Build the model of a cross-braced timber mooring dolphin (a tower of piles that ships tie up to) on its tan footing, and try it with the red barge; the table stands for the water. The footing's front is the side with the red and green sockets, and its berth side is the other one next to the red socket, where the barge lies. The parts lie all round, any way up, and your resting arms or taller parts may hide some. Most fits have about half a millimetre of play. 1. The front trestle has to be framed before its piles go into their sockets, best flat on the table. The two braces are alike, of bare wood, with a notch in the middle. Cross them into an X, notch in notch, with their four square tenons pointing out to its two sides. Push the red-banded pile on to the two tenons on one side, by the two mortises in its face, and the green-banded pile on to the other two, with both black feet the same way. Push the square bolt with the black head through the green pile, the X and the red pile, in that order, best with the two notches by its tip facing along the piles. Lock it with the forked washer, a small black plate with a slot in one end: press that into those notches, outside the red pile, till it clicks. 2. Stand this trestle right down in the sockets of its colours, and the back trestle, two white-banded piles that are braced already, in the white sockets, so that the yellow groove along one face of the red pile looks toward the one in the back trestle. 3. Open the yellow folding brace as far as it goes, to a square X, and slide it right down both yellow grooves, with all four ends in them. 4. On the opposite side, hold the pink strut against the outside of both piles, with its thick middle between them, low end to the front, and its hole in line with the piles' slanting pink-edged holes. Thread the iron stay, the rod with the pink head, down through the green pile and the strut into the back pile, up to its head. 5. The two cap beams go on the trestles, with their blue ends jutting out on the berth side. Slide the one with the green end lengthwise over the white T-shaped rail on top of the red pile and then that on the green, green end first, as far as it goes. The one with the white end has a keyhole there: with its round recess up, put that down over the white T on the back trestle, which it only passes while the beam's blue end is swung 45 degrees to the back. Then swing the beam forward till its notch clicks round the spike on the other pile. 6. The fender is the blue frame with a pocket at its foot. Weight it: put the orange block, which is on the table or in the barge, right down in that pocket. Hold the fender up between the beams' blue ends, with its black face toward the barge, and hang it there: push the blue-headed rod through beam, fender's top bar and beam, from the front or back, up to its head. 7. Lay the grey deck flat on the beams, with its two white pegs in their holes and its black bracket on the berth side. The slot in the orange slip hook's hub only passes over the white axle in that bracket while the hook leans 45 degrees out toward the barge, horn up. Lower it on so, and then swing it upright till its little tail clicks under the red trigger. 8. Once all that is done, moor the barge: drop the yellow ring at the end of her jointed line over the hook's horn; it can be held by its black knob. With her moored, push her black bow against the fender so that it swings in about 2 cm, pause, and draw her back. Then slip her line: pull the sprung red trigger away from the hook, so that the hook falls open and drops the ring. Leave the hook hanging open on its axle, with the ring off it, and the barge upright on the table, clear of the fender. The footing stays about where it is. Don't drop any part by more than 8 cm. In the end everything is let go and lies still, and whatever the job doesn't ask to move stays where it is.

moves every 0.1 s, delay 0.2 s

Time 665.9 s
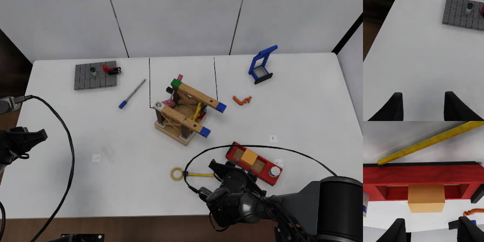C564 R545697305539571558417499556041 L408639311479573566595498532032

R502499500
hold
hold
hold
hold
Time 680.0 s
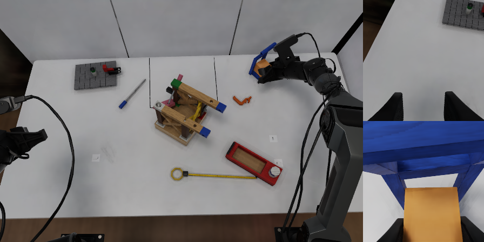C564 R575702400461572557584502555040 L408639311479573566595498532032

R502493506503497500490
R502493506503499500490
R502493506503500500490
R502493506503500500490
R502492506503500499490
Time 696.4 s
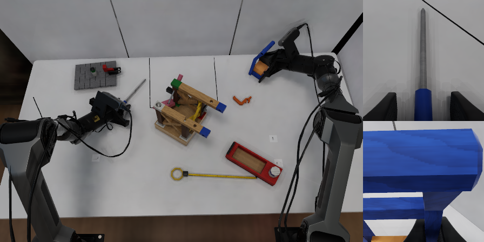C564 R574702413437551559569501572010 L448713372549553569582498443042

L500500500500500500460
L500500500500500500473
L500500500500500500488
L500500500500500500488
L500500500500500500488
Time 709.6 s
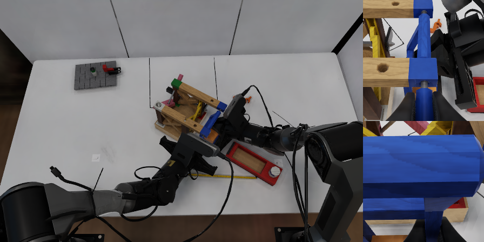C564 R522699345428550547556502583010 L515677322548552571584498445013

L502498504
L503497505
L502497505
L502498504
L502497504
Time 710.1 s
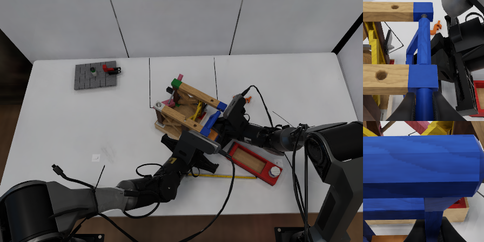C564 R522699345428550547556502583010 L515677323548552571584497445013

L501497504
L501498504
L502497504
L502497504
L501497504
R500500500500499500514 L501499502500500500514
R500500500500499500507 L500500500500500500512
L499500500500500500506
R502500502
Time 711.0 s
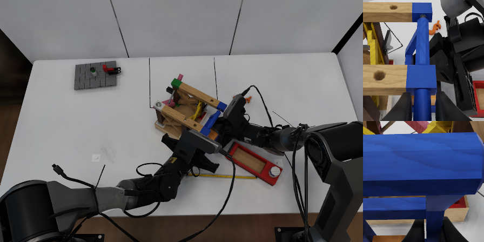C564 R522699344427551546555502584018 L516677323548553570584497445025

R509496499 L495496494
R515493496500502500500 L492493489
R519490492 L488490485
R520487490 L486488482
R526485489499504499500 L478487483499498500500
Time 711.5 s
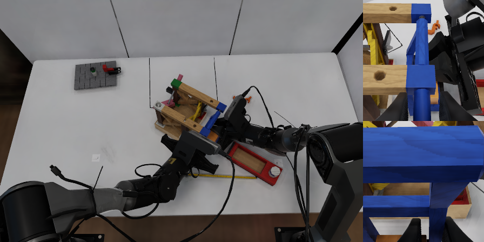C564 R524698343428551546554502584017 L515676321549552570583497444025

R531484488497506496500 L472487485498498500500
R542487502495515491500 L462484499495496496500
R552492516493522487500 L456482511492494492500
R559492534492532486500 L461480534490494488500
R562489547492538486500 L469478549489496487500
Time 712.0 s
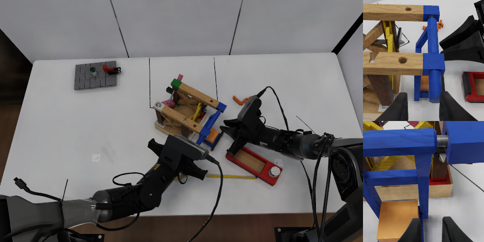C564 R536692341437558552563500577017 L504669318548553570585492448025

R562482556492544489500 L471483559489497490500
R561476557492548493500 L471485563489497494500
R552475549491549498500 L468496557489497498500
R534483529494534500500 L475503537490497501500
R530487523493534502500 L470508536489495504500
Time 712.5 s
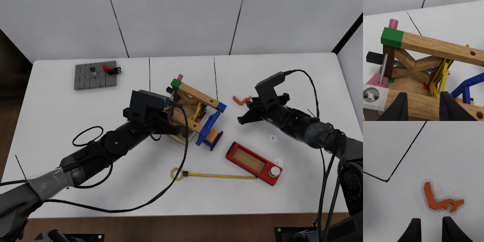C564 R559685363483571568595493531017 L488662344549556567587474458025

R524490519490537504500 L460512540489492506500
R522488519487543506500 L447515547488490508500
R509493510484545511500 L440518546488488508500
R499500502482545514500 L438519543488487509500
R488511495479543515500 L437520539488486509500
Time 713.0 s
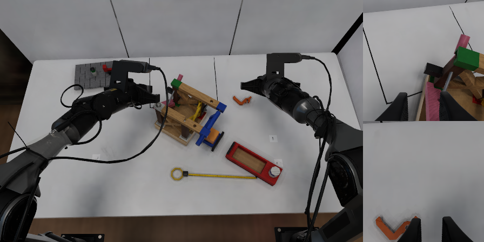C564 R567680373513580559598499481017 L470668362536570562593477471025

R480519492477541516500 L435520537489486509500
R483531495478537514500 L434521535490486509500
R488540499480533513500 L433521533491485509500
R498542501487522508500 L435523533492485508500
R506540502493513505500 L437524533493486508500
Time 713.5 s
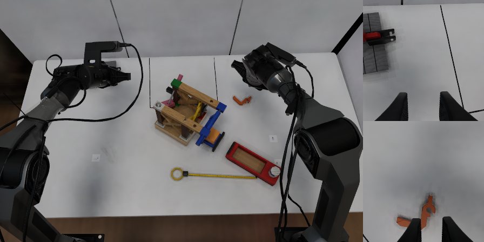C564 R560689373520595526574503433017 L442678378514582555599487494025

R509524502497507502500 L446525533495488507500
R507510503499504501500 L455525533496489506500
R505502501500503501500 L472525528498493504500
R504499501 L486525524500496502500
R503498501 L496516514
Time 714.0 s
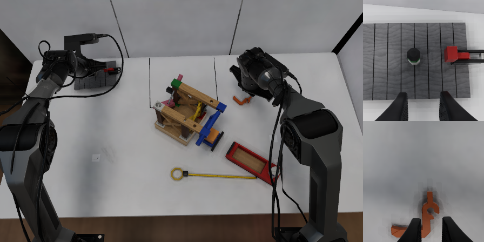C564 R560700373519597517567500426017 L419690392496587550599498512025

R504498501 L500505507
R503498500 L501496504
R502498500 L501492505503500499500
L501492504503500499500
L502492504503500500500
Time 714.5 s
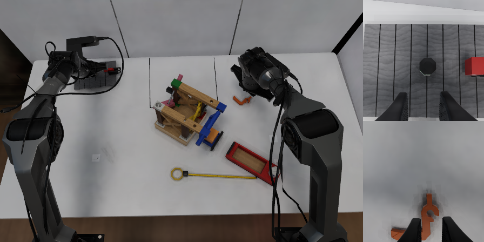C564 R561700374519597517566501425017 L418696394495588548599499513025

L502494503
L501495502
L501495501
L501496501
L501497500
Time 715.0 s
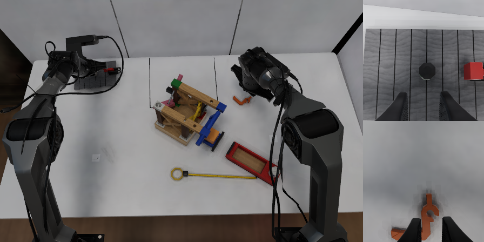C564 R561700374519597517566501425017 L418695395495587549599499513025

hold
hold
hold
hold
hold
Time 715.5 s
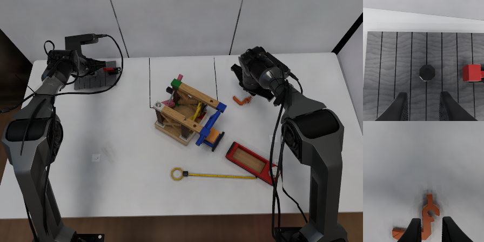C564 R561699374518597518566501425017 L418694395495586550599499513025

hold
hold
hold
hold
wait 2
L500510506500500499521
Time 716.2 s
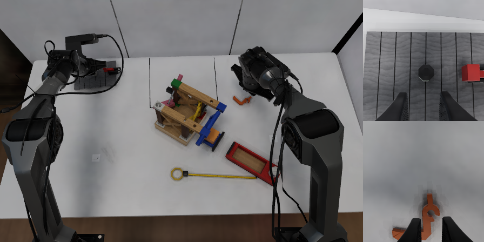C564 R561699374518597518566501425017 L418694395495586550599499513025

L501518511500501499521
L501518511500501499510
L500521510
L500519510
L500517510
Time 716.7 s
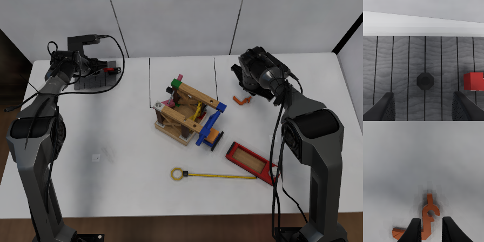C564 R561699374518597518566501425017 L418698398495586550599499512045

L500516509
L500512506
L499510505
L499509505
L499510505
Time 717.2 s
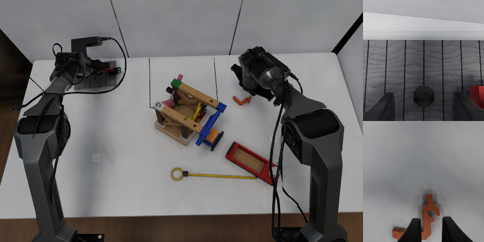C564 R561699374518597518566501425017 L418703401495586550599499512045

L499511505
L499512505498500499500
L499510504
L499508500
L499507497
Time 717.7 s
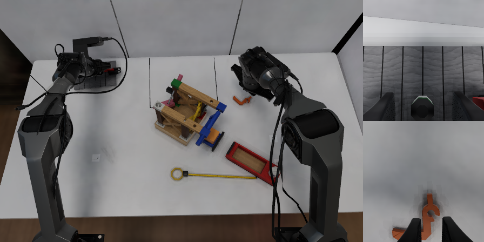C564 R561699374518597518566501425017 L418705404495586551599499512045

L499506497
L499506497
L499506497
L499505498
L499503499
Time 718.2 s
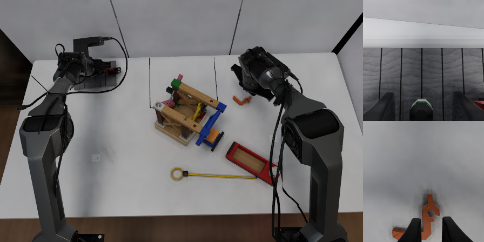C564 R561699374518597518566501425017 L418706403495587550599499512045

hold
hold
hold
L499500500501500500460
L499500500500500500460
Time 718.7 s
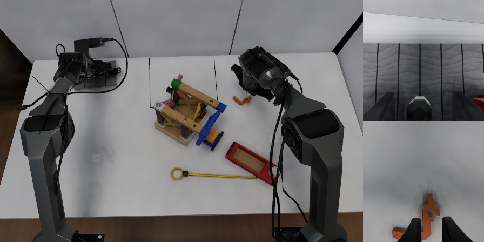C564 R561699374518597518566501425017 L419707403496587549599498512045

L499500500500500500470
L500500500500500500485
L500500500500500500485
L500500500500500500485
hold
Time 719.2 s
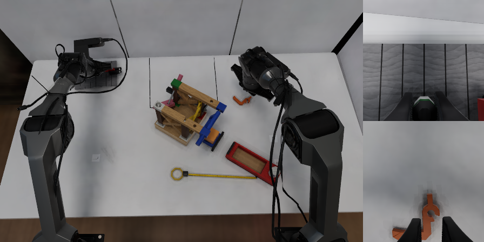C564 R561699374518597518566501425017 L418707403496587549599498511016

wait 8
L500489500
L500477499
L506464493499501500490
L513451488498503500490
L525441481498505500490
L537438475498507500490
L550441470498509500490
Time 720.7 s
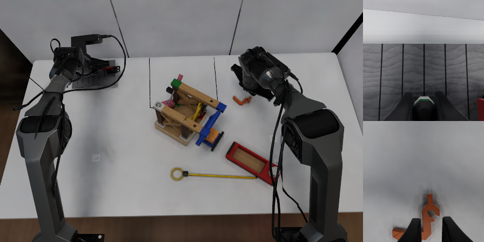C564 R561699374518597518566501425017 L419699400496589545599499511016

L556447466498510500490
L560454464498511501490
L560457463498512501490
L561460461499512501490
L560462460499513501490
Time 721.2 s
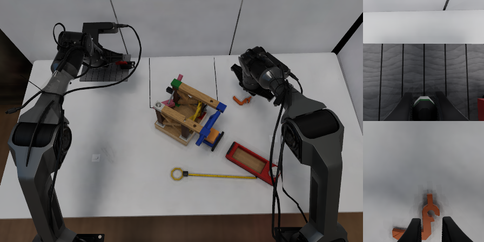C564 R561699374518597518566501425017 L443675387504590543600498496016

L560466459500513501490
L560469458501513501490
L561473456502514501490
L561476455502514500490
L561481454503515500490
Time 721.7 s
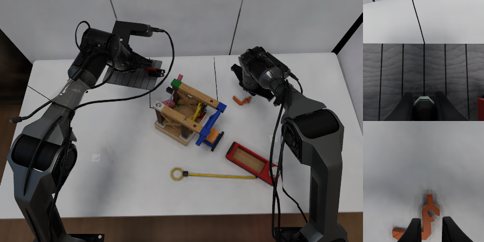C564 R561699374518597518566501425017 L470662372512590541597498476016

L561484454504515499490
L562492456504515499490
L563496460505515498490
L557505468505513498490
L552511474505511498490
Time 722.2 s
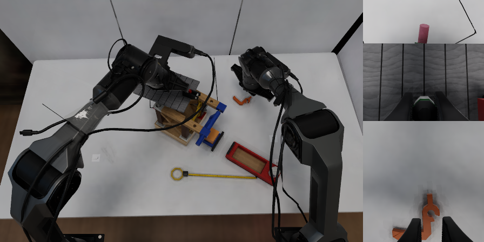C564 R561699374518597518566501425017 L497658353522589539589497454016

L535519485504507498490
L521527494503504499490
L509521500
L504511502
L503501501
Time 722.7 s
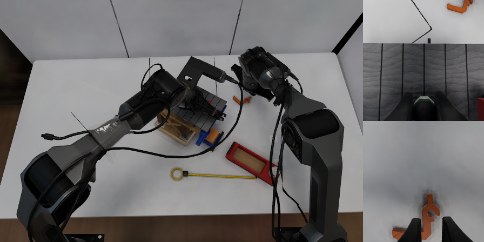C564 R561699374518597518566501425017 L510665346528588538584497445016

L503497501503500499490
L502497501
L502497501
L502497500
L501497500
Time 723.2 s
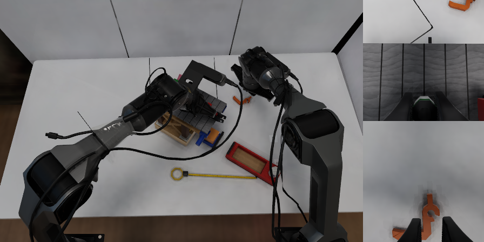C564 R561699374518597518566501425017 L511667346528588539584498445016

L500497500
L500497500
hold
hold
hold
